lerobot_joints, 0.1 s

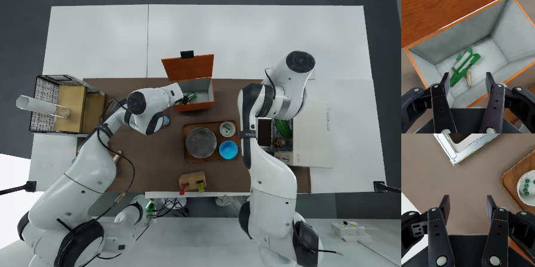R joints 62 43 -77 -81 36 96 117, 661 -308 235, 4 -11 -99, -80 59 -10, 50. L joints -12 22 -22 -96 6 148 -3, 710 89 199, 42 -28 -86, -44 -90 8, 55. Camera 435 -17 874, 9 0 -100, 0 -100 0
{"right_j1.pos": 62.4, "right_j2.pos": 43.0, "right_j3.pos": -77.2, "right_j4.pos": -81.4, "right_j5.pos": 36.1, "right_j6.pos": 95.6, "right_j7.pos": 117.2, "right_grip.pos": 57, "left_j1.pos": -11.9, "left_j2.pos": 22.3, "left_j3.pos": -21.8, "left_j4.pos": -96.0, "left_j5.pos": 5.8, "left_j6.pos": 148.2, "left_j7.pos": -3.4, "left_grip.pos": 63}

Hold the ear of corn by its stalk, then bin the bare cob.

{"right_j1.pos": 58.5, "right_j2.pos": 49.4, "right_j3.pos": -80.3, "right_j4.pos": -79.7, "right_j5.pos": 31.1, "right_j6.pos": 91.9, "right_j7.pos": 129.6, "right_grip.pos": 57, "left_j1.pos": -11.9, "left_j2.pos": 22.3, "left_j3.pos": -21.8, "left_j4.pos": -96.0, "left_j5.pos": 5.8, "left_j6.pos": 148.2, "left_j7.pos": -3.4, "left_grip.pos": 64}
